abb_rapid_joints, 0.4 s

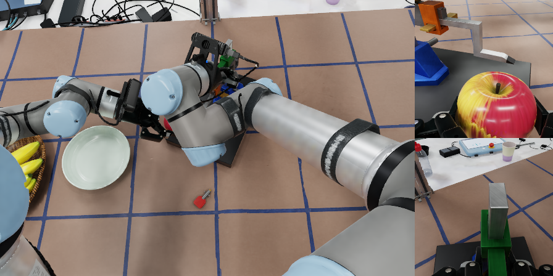R joints 121 -57 93 -158 -133 49, 659 -42 178, 66 -40 -64, -51 -86 0, 27. L joints -81 -122 -107 -75 30 126, 549 88 86, -13 -90 -41, -99 14 0, 73. Camera 171 -20 808, 41 4 -91, -2 -100 -5
T_ROB_R: MoveAbsJ [120.5,-56.6,92.9,-157.6,-132.6,48.9], vmax, fine, tool0;
T_ROB_R: g_MoveTo 27.5;
T_ROB_L: MoveAbsJ [-80.9,-121.6,-106.5,-74.8,29.9,125.8], vmax, fine, tool0;
T_ROB_L: g_MoveTo 73.5;

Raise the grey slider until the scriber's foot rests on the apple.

T_ROB_R: MoveAbsJ [120.5,-56.8,92.7,-157.5,-132.7,48.9], vmax, fine, tool0;
T_ROB_R: g_MoveTo 0.3;
T_ROB_L: g_MoveTo 33.5;
